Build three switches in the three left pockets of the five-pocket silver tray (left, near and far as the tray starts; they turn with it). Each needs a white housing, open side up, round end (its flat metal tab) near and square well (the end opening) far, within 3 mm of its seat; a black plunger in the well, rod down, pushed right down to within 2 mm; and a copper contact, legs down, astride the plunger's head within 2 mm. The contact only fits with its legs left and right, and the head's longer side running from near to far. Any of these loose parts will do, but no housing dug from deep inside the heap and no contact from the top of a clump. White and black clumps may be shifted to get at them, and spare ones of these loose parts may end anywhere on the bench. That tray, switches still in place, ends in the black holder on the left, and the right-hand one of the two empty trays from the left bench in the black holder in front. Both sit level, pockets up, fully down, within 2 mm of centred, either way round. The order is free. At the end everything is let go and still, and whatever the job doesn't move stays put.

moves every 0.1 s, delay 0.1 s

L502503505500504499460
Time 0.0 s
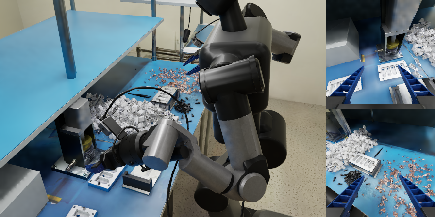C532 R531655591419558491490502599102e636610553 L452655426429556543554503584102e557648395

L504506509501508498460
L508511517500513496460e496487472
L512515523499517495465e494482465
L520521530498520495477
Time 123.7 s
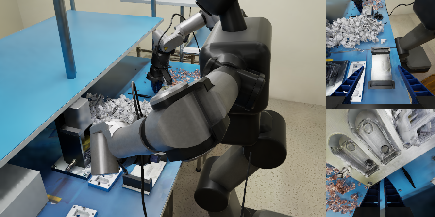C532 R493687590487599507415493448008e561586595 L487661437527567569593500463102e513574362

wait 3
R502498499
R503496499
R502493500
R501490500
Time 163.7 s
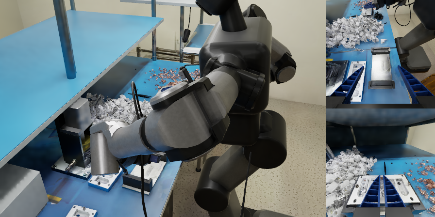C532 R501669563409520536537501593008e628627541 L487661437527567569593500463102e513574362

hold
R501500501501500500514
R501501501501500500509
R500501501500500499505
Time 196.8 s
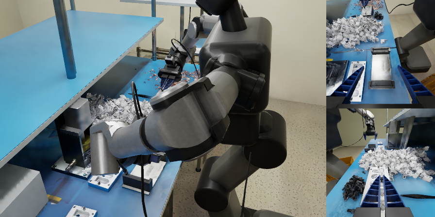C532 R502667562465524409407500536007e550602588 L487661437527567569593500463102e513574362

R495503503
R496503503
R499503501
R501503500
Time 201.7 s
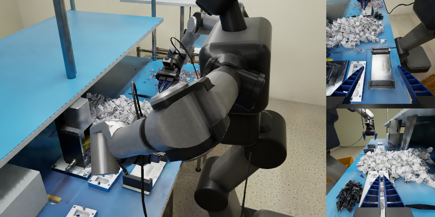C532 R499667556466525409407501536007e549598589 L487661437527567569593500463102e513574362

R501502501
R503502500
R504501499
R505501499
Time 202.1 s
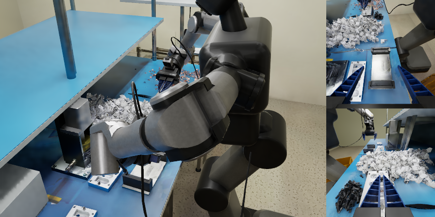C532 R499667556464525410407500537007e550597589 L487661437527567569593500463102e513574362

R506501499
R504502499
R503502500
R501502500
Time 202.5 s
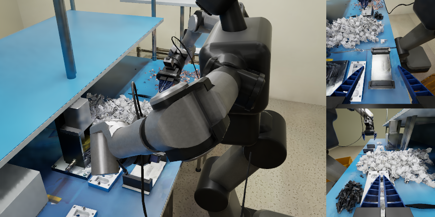C532 R500667556464525410407499537007e550596590 L487661437527567569593500463102e513574362

R500502501e503503501
Re503502501
hold
hold
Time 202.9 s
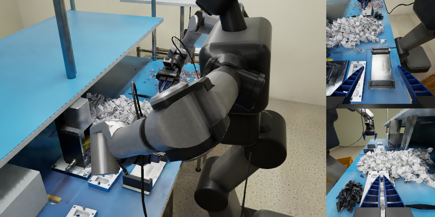C532 R500667556465525410407500536007e551597590 L487661437527567569593500463102e513574362

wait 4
R500498501
R500494501
R500490501
R500488500
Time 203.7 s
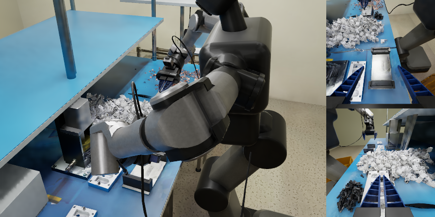C532 R500667556465526410407500537007e551596590 L487661437527567569593500463102e513574362

R499489500
R499491500
R497494496500497500493
R496495492500493500493
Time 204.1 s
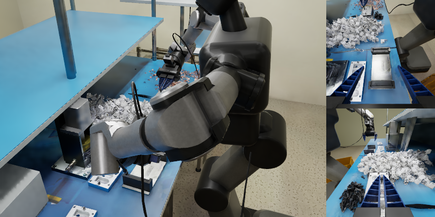C532 R500664556466526410406501535007e551592591 L487661437527567569593500463102e513574362

R493496487500495501493
R491497485
R494497488
R496497493
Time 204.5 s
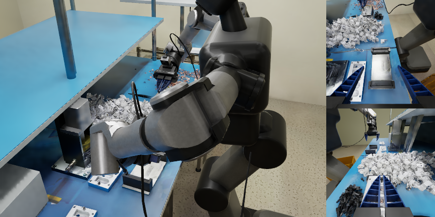C532 R498664552470527408405500531007e549592590 L487661437527567569593500463102e513574362

R498499496
R498499497
R498501499
R498503500
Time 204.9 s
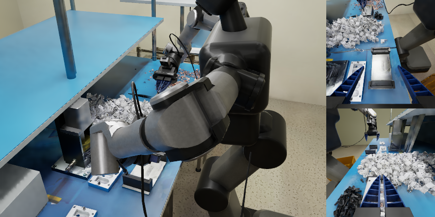C532 R498665550470527408405500531007e548592590 L487661437527567569593500463102e513574362

R499504499
R500503499
R500501499
R501500498
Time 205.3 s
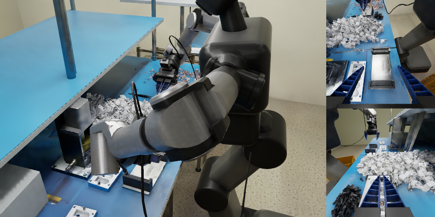C532 R498667550470527408405500531007e548594589 L487661437527567569593500463102e513574362

R501501498
R501502499
R499502500
R497501500
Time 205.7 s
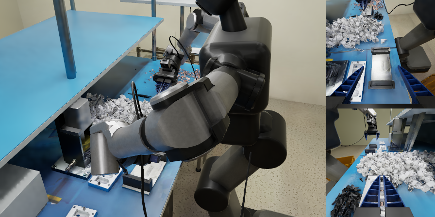C532 R498667550470526408405500531007e548595589 L487661437527567569593500463102e513574362

R496501500
R495501501
R494501501
R494501501
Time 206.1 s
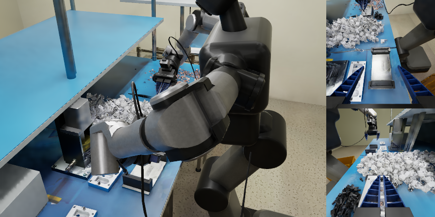C532 R497667550471526408405501530007e547596589 L487661437527567569593500463102e513574362

R497501500
R500501500
R502501499
R503501498
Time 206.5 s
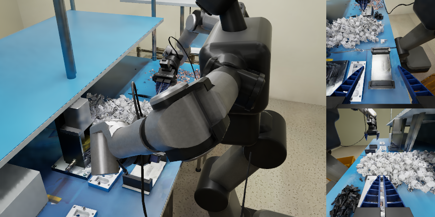C532 R497667550470526408405500531007e547596589 L487661437527567569593500463102e513574362

R504501498
R505501498
R504501499
R503501499
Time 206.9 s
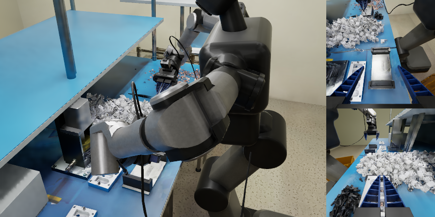C532 R498667550469526409405499532007e548595589 L487661437527567569593500463102e513574362

R501501500
R499501500
hold
hold
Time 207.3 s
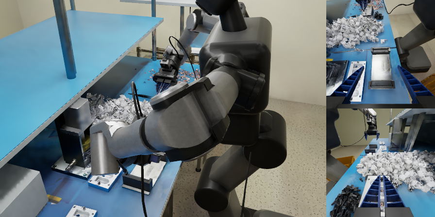C532 R498667550470526408405500531007e548595589 L487661437527567569593500463102e513574362

hold
hold
R500498500
R500494500
R500489500
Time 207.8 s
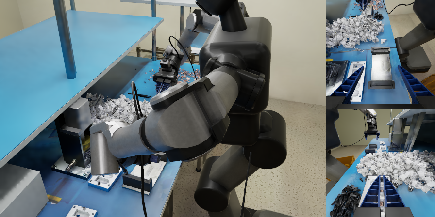C532 R498667550470526408405500531007e548595589 L487661437527567569593500463102e513574362

R499485500
R498482500
R499479500
R501487502500505501493
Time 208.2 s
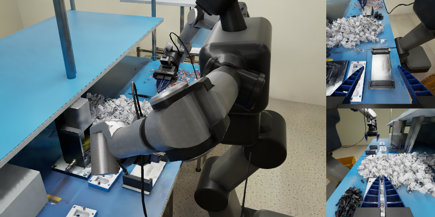C532 R498662550470527408405500531007e550589591 L487661437527567569593500463102e513574362

R502496503502510502493
R507501505504516501493
R508500506505520501493
R511500506508522500493
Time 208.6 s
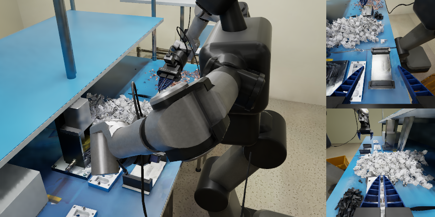C532 R499663553454532417412496548007e560581594 L487661437527567569593500463102e513574362

R511500505510523499493
R512498505511522496493
R514499505512521493493
R514498506514519490493
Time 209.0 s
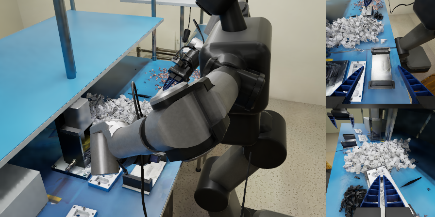C532 R505666557433548444432489572007e580570595 L487661437527567569593500463102e513574362

R516498505514516486493
R516497505513511484493
R518498504511507481493
R522502508511502478493
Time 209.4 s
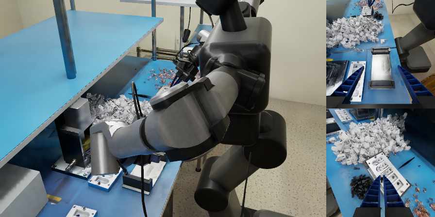C532 R514668562441577474446487583007e595562591 L487661437527567569593500463102e513574362

R527505506510499475493
R528510506511497473493
R525512505511495474493
R524515503513494475493
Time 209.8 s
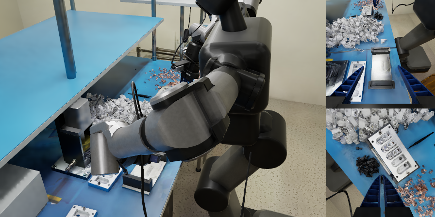C532 R527673565474595486442496581007e591561592 L487661437527567569593500463102e513574362

R525518503516494475493
R521517499514493480493
R517515498512494485493
R515512499510496489493
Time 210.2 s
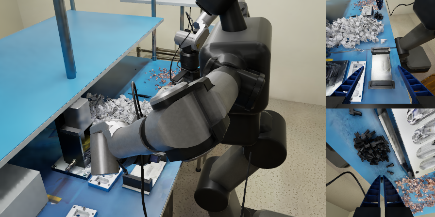C532 R539681567508599507435500576007e572570596 L487661437527567569593500463102e513574362

R511509498508496491493e473521498
R504509498504497496493e484515498
R499510496
R499507499
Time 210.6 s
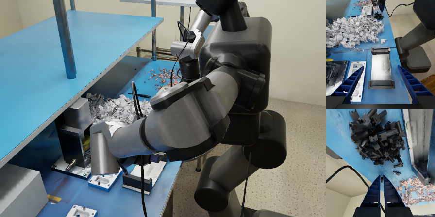C532 R543685567518597517432500573007e562577595 L487661437527567569593500463102e513574362

R499505499
R498503499
R498502498
R499502498
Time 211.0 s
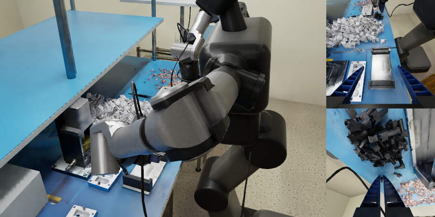C532 R543686567518597517432500573007e561578595 L487661437527567569593500463102e513575362

R499502498
R498502498
R498502498
R498502498
R499502498
R499502498
R498502498
R498502498499501500514 L501499509501501499495
R498502498499501500513 L502497518503502498495
R499500499499500501509 L504494533506504498494
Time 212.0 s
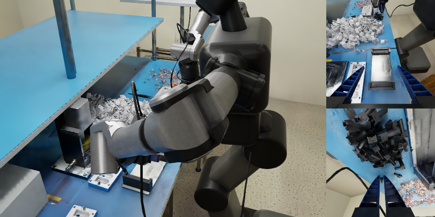C532 R544687567519597517432500574013e561579595 L487661440528566570593499463099e512577362

R497499501 L504493542507505497500
R498498500 L506491553509507497500
R499496498 L507490560510508497500
R498492498 L508490563509507497500
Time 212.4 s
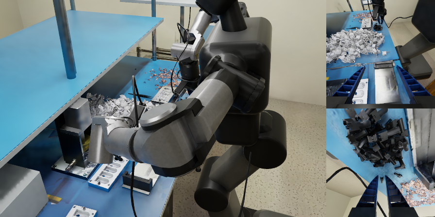C532 R544686567518597517432500573019e562578595 L489659458537557574590499456095e505589366

R497488499e499488499 L508490563507506497500
R493484505495503503500e516478501 L508491563506506497500
R489482511491505505500 L508492563505505498500
R484478521487509510500 L509495563503503498500
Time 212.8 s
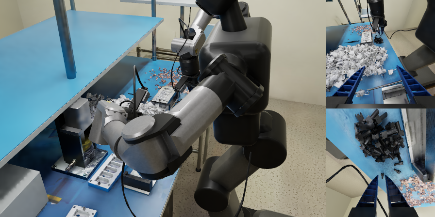C532 R543682568518598511433504574019e567572595 L493655484546548575586499449095e494603378

R481474524483511515500 L510496563501503498500
R481471530484514520540 L510500562499502499500
R482472530485514523540 L510504562497500499500
R485474530487515525540 L511509562494498499500
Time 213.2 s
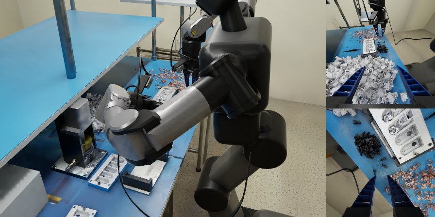C532 R537671575495599484441510580042e590561592 L496655510548546574585496447095e485610398

R487475530488515526540 L511512561493497501500
R490476529490515527538 L512515560493496504500
R488477530492516528522 L512517560492496505500
R491481525494515523507 L512517555492495506500
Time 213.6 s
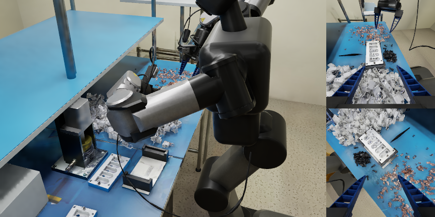C532 R531661585455584471454506589097e609558584 L501661536543555572588492454095e479609421

R491483520496513520500 L510516552494494508500
R492486514497509517500 L509514541495496508500
R493490511498507513500 L507512534496496507500
R495494507499504507500 L504509525498496505500
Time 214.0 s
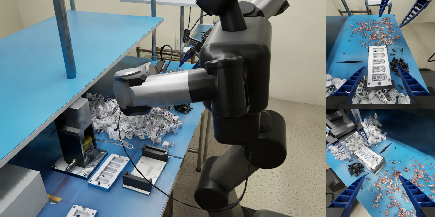C532 R529655592430567475467501594101e621566579 L504667556531564570593496462095e480603443

R497496504500502502500 L504506517499498504500
R497497502 L501503508
R498498502 L500500502
R498499501
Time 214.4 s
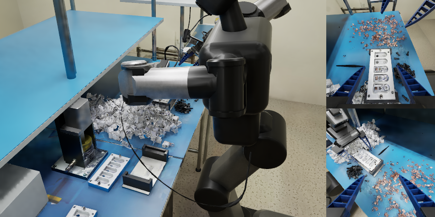C532 R528654593428565476469501595101e623568578 L506669562526567570594500465095e482600451

R498499501
R498499501
R498499501
R498499501
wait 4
L500503500
L500506501
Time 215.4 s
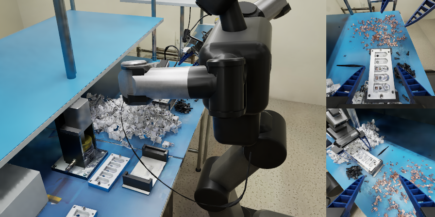C532 R528654593427565477470500595101e623568578 L505669562526567570594500465095e483601451

L501510500
L502511500
L502508500
L502507500
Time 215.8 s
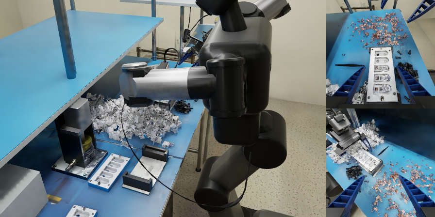C532 R528654593427565477470500595101e623568578 L505672562526567570594500465095e483602451

L501509500
L501509499
L501508500
L501506500
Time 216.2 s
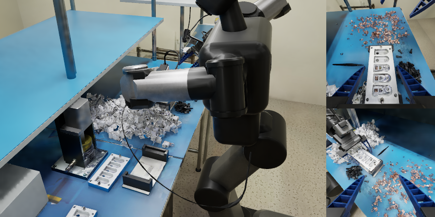C532 R528654593427565477470500595101e623568578 L505675562526567570594500465095e484604451

L502504500
L502502500
L502502500
L501502500500500500460
